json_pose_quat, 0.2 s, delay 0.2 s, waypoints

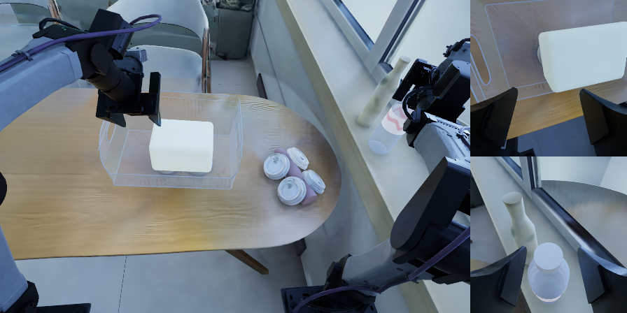R 399 -565 296, 84 -53 -8, -53 -84 1, 71. L 391 118 185, 43 -29 -86, -19 -95 23, 87. Camera -127 2 679, 63 -16 -76, -10 -99 12
{"right": {"position": [0.399, -0.565, 0.296], "rotation": [0.191, 0.705, -0.202, 0.652], "gripper": 0.071}, "left": {"position": [0.391, 0.118, 0.185], "rotation": [0.135, 0.961, -0.067, 0.231], "gripper": 0.087}}

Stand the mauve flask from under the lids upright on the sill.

{"right": {"position": [0.338, -0.514, 0.296], "rotation": [0.173, 0.741, -0.210, 0.614]}, "left": {"position": [0.390, 0.116, 0.183], "rotation": [0.135, 0.962, -0.063, 0.229]}}
